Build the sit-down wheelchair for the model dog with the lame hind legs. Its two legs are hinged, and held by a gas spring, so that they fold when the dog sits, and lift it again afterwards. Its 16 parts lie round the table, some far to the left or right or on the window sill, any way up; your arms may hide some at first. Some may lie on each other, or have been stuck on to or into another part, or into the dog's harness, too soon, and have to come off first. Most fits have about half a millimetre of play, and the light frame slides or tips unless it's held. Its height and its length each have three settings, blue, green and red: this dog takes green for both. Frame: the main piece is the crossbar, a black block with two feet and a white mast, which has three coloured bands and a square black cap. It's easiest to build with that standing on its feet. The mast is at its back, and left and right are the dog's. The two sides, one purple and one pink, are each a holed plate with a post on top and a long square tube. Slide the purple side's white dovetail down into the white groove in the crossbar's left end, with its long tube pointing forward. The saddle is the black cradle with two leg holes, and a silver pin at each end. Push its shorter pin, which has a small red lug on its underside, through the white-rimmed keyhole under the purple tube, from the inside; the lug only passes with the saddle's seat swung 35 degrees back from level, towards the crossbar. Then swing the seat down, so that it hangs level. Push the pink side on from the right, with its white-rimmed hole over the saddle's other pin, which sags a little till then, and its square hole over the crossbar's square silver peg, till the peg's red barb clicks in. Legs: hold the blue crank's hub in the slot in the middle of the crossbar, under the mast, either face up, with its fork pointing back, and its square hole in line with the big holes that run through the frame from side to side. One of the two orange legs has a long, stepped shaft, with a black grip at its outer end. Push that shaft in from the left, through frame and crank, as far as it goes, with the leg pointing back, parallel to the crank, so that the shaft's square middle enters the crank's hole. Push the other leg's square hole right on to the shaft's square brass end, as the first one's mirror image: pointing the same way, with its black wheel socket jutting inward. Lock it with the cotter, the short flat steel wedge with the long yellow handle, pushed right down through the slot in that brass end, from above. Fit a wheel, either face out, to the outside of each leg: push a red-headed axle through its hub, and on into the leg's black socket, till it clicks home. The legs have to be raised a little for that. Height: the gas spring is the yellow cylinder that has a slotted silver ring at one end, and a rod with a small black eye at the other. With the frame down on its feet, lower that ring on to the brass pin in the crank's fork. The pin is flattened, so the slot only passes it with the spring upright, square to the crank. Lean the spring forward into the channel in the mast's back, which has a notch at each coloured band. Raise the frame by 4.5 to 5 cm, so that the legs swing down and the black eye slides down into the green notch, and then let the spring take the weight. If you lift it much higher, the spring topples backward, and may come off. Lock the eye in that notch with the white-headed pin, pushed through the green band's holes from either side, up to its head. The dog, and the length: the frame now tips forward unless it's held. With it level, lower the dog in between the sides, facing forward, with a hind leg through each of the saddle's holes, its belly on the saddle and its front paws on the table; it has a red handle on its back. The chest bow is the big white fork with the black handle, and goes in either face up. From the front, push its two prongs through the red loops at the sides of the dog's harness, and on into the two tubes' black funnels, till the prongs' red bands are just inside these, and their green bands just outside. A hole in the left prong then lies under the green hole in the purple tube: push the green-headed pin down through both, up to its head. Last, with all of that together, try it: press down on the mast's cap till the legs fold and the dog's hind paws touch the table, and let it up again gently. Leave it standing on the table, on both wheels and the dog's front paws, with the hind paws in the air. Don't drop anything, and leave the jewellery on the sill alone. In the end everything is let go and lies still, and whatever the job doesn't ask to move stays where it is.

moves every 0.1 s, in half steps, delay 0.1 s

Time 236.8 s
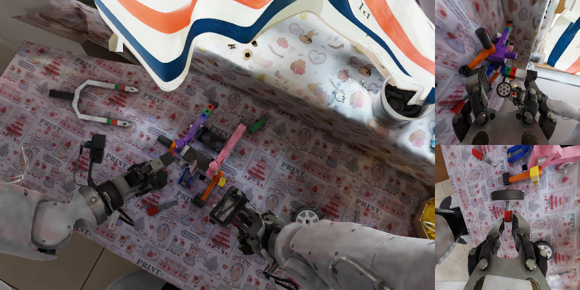C576 R511743264454585524560510579015e562612236 L475736296575535556527406522068e384648269

R493522494498492494490e520526501 L479520517494488502500
R494506500 L483516516496490502467e494506492
R494498502 L481518521494488502467e494506490
R496498502 L478520520494490502479
Re522508495 L483514516494492502500
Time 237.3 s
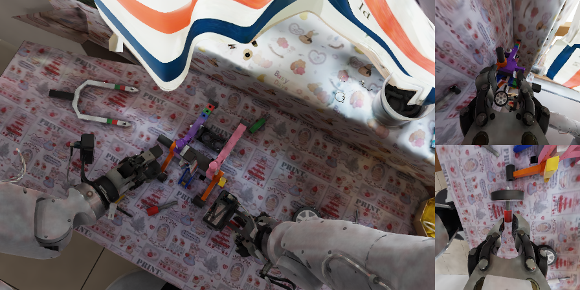C576 R510746263455587521558510581015e563616237 L471740300569539561525408530035e384650269

Re527510493 L486512512497492503500
R496498502 L489508511499494503500
L490510508496496502500
L490510508496496502500
L489508511498496501500
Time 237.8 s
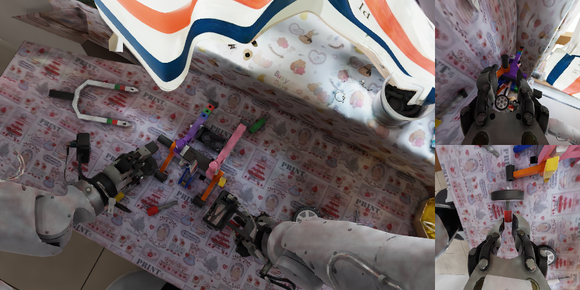C576 R510746263455587521558510581015e566618236 L469742302565542563525409534034e384650268

L490508513499494503500
Re516506496 L492504508
Re516506496 L497502503
hold
hold
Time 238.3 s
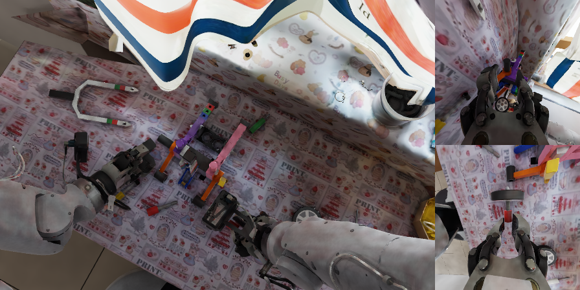C576 R510746263455587521557510581015e568618236 L467743304563543564525410535034e385650269

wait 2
L502504504
L503506507
L506506510499500498500
L506506510
L506504508
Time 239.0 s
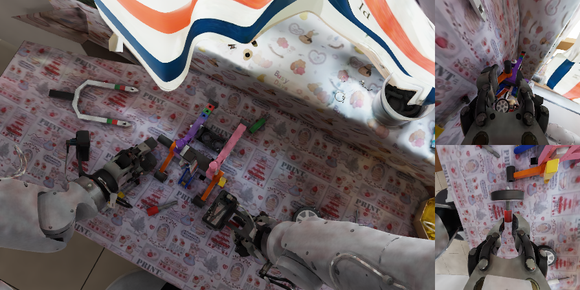C576 R510746263455587521557510581015e568618236 L468745305563543564524410536034e386651269

L506504508
L506506508
L506506508
L508506508
L508506508
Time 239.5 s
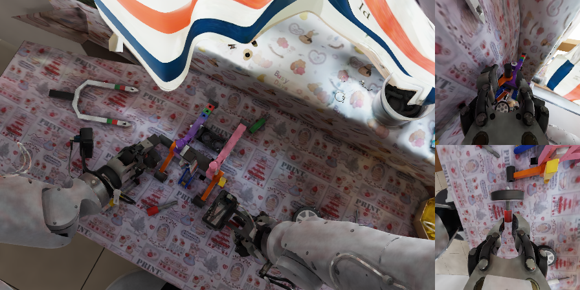C576 R510746263455587521557510581015e568618236 L470746307563543564524410536034e387653269

L508504510
L508504510e500508494
L505502507e497508493
L503506503
L504508505
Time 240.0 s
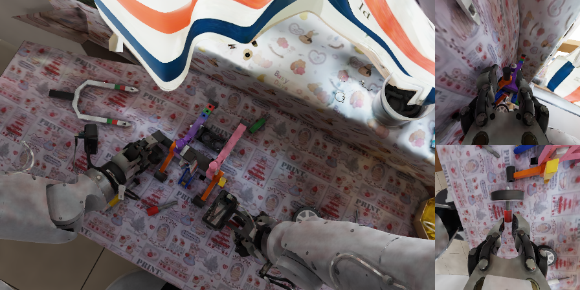C576 R510746263455587521557510581015e568618236 L471747309563543565524410536034e387654269

L508506508
L504504505
L506502504
L507504506
L508506510
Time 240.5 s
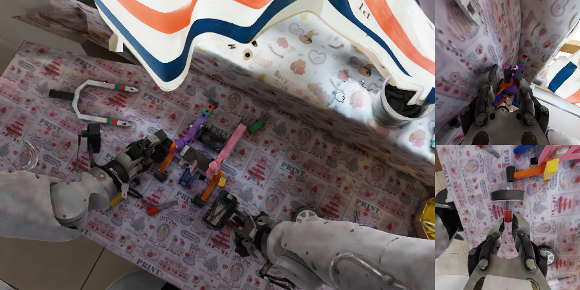C576 R510746263455587521557510581015e568618236 L473748310563543564524410536034e388656269

L505504507
L502502504500502500466
L500500500500502500466
L498500501500500500480
L498500501500500500482
